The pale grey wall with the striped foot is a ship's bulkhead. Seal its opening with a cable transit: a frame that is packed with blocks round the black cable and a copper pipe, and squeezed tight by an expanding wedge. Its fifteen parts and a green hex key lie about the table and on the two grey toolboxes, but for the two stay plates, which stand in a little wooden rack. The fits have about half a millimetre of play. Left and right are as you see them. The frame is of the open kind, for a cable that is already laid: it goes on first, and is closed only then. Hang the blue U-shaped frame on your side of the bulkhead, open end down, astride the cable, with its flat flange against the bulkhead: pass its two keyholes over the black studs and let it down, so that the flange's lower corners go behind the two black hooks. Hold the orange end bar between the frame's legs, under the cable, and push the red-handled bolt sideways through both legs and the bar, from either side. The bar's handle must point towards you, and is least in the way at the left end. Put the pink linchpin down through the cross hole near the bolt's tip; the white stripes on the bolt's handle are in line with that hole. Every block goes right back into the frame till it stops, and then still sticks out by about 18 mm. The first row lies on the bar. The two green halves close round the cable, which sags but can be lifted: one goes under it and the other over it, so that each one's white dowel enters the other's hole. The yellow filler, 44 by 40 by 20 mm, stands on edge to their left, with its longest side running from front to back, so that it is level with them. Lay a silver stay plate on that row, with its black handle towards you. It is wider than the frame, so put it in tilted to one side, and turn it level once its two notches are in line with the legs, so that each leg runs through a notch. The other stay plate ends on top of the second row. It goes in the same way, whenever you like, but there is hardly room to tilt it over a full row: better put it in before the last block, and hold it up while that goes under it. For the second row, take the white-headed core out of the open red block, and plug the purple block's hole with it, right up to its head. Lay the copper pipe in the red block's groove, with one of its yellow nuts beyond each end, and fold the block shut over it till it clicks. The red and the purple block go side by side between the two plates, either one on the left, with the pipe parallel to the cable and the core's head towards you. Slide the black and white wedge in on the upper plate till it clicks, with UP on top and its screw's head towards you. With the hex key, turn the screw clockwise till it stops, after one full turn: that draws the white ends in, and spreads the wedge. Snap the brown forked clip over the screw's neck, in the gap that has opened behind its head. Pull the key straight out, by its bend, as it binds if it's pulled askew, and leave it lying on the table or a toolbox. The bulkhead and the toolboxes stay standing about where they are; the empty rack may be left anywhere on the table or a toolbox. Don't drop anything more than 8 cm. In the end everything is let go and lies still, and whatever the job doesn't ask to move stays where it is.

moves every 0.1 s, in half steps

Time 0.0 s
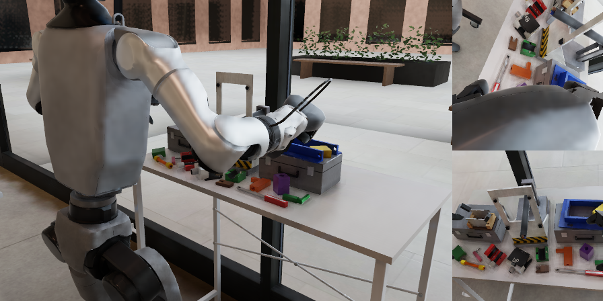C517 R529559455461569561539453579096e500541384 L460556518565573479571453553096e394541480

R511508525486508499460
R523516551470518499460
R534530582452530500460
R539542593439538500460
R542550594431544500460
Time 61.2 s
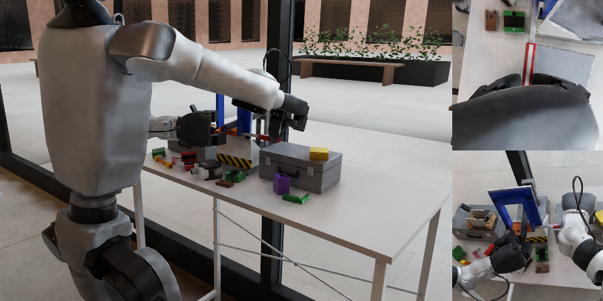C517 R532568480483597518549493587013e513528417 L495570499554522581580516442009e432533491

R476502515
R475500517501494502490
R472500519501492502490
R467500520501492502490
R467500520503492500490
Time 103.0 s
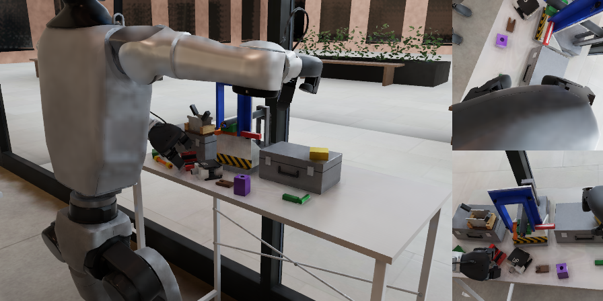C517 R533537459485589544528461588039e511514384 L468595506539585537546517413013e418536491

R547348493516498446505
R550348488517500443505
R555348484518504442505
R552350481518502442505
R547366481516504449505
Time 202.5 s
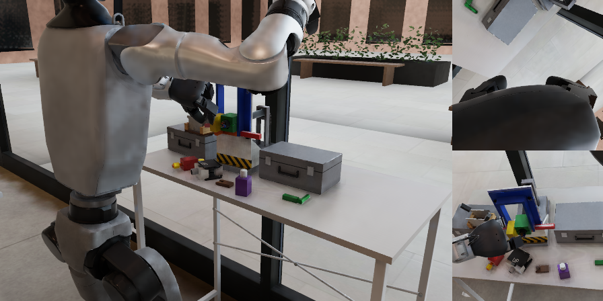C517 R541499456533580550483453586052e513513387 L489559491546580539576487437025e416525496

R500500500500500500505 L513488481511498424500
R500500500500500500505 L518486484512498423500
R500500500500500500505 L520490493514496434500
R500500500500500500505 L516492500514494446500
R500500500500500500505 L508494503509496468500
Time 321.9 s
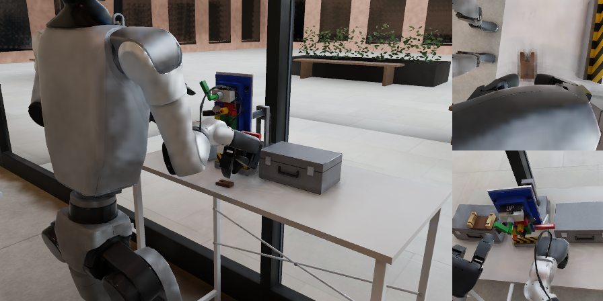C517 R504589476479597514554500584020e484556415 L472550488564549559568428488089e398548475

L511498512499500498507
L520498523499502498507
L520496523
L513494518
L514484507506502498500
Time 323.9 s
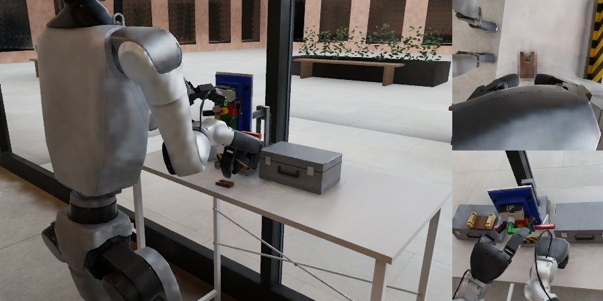C517 R504589476479597514554500584020e484556415 L491553481575552541565428474090e413549479

L487546501488498511500
L484540503489496509500
L478536508489492509500
L472532514491490508500
L469524519492486507500
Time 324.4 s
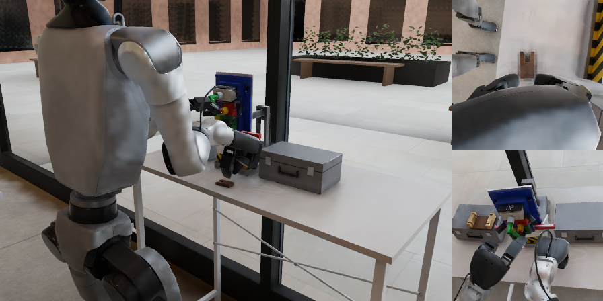C517 R504589476479597514554500584020e484556415 L487560481570559540569431480091e410550477

L467518523494484505500
L469506525497484503500
L467500526498484501500
L466492527502482499500
L465484530503480497500
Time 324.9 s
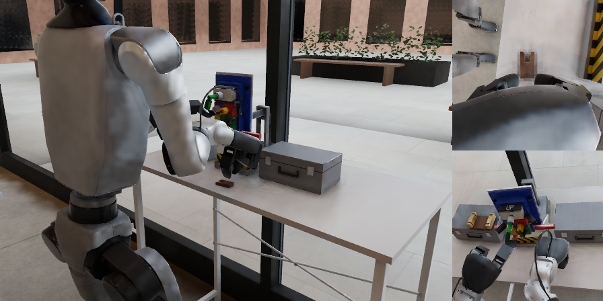C517 R504589476479597514554500584020e484556415 L481563485565562543573433488091e405549476

L465472533508480493500
L466462535511482491500
L475450532514484488500
L481440530515486484500
L491432524518488481500
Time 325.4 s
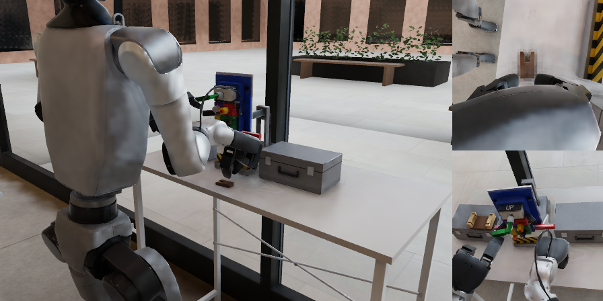C517 R504589476479597514554500584020e484556415 L475557489562558553572432490091e401547477

L500428518520492480500
L503446513514496485500
L504462510509496489500
L501474510505496490500
L502476509505496490500
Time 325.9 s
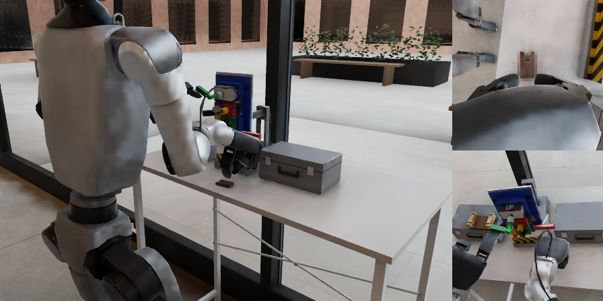C517 R504589476479597514554500584020e484556415 L475552490563553557570430488091e401547478

L501478510505498490500
L501478510505498490500
L501482507505498493500
L501488504
L500490503
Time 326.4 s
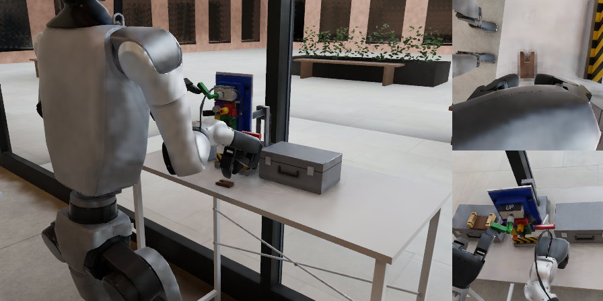C517 R504589476479597514554500584020e484556415 L475550492564549559568427487091e401546478

L500494500
L502502496
L502504496
L502504496
L502504496
L502504496
L502504496
L500504497
L500504497
L500504497
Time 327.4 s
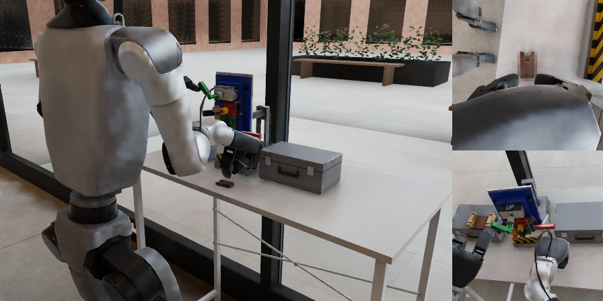C517 R504589476479597514554500584020e484556415 L475549492564548559567427487091e401546478

L500504497
hold
L503498497
L506492498502502499500
L507486496503502497500
L507484496
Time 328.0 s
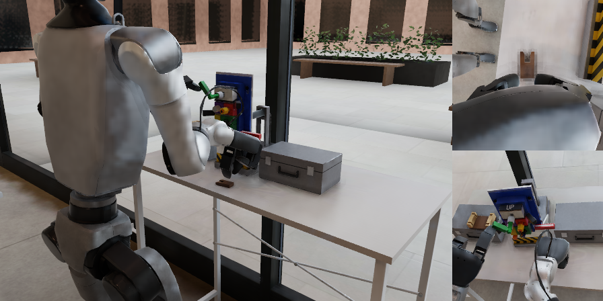C517 R504589476479597514554500584020e484556415 L475548491565548559567427486091e402546479

L510482496505504496500
L512480495505504496500
L512480495506506495500
L510480494503504495500
L513482494503504495500
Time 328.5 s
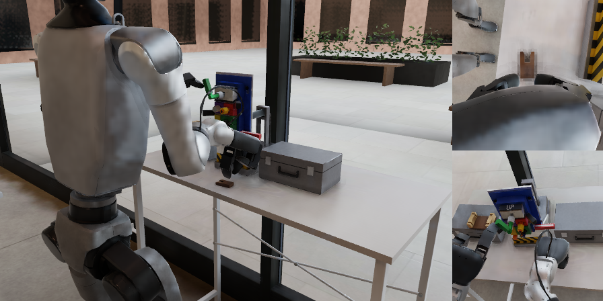C517 R504589476479597514554500584020e484556415 L477546491567546559566427482091e403546480

L515480492503506495500
L515480492506506495500
L500500500500500500500
L500500500
hold
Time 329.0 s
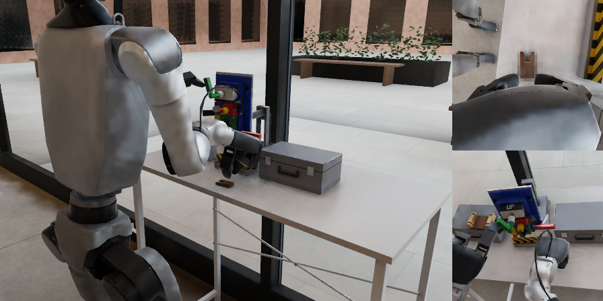C517 R504589476479597514554500584020e483556415 L478546490567546558566427482091e403546480

hold
hold
R500504500505500509519 L489500494
R502510499513500518519 L477502488499498498500
R501514502517500525516 L467510486508504506500
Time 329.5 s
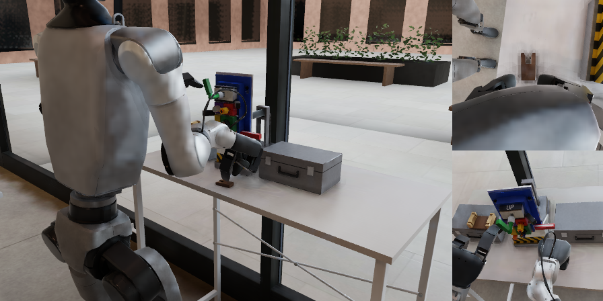C517 R504591476472594518555500584030e483557414 L476546489568545558566427480091e401545480

R503512503520500525511 L461518492517510514500
R503506503513500518508 L456538517535522531500
R500504500505498509507 L455554537544532541500
R500502500501500502506 L457562551542532545500
R500502500500500500505 L461560550535528541500
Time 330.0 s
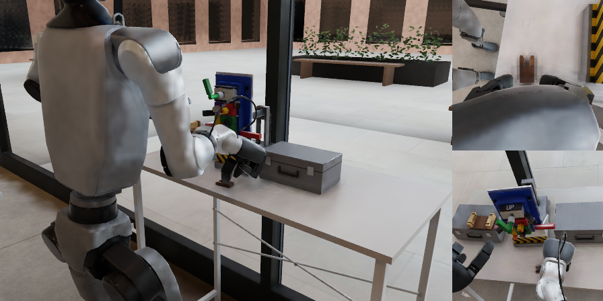C517 R504592476464590524555500584034e483557412 L468553492569543558572451451091e393534484

R502502499500500500505 L475538532518514524500
R502502499500500500505 L486522520508504512500
R500500500501500502505 L494508511
R500500500500500500505 L495504512500494503500
R500500500500500500505 L495502512498494501500
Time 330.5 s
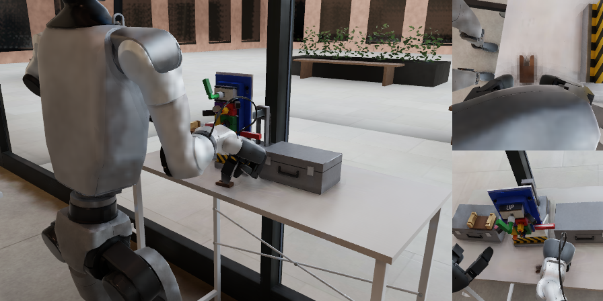C517 R504592476464590524555499584034e483557412 L465558495571545555570463440091e392531485

R500500500500500500505 L495502512498494501500
R500500500500500500505 L496502511
R500500500500500500505 L497500508
R500500500500500500505 L498500504
R500500500500500500505 L500498503
